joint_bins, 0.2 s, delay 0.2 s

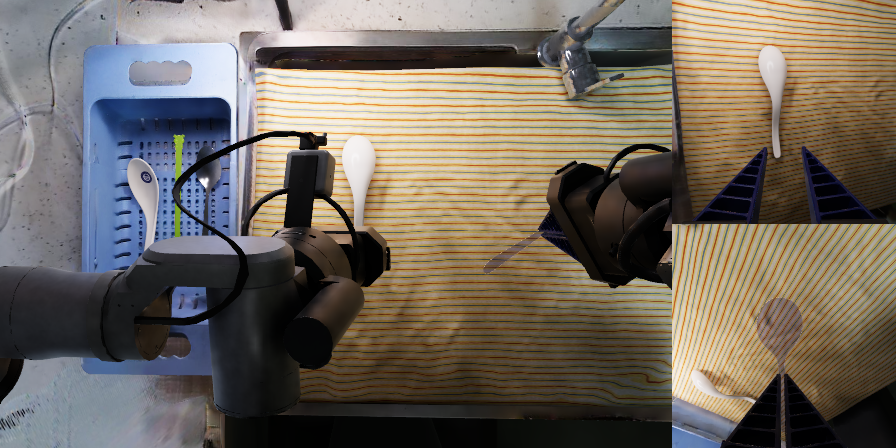R joints -41 -64 33 -118 -78 85 21, 317 -188 104, 5 19 -98, -85 -51 -14, 6. L joints -61 46 -60 -128 52 85 -1, 310 26 97, 28 -23 -93, -2 -97 23, 37. Camera 296 2 870, 4 5 -100, 0 -100 -5

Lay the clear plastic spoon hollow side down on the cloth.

136 129 118 128 119 112 117 0 145 149 146 127 149 96 142 93
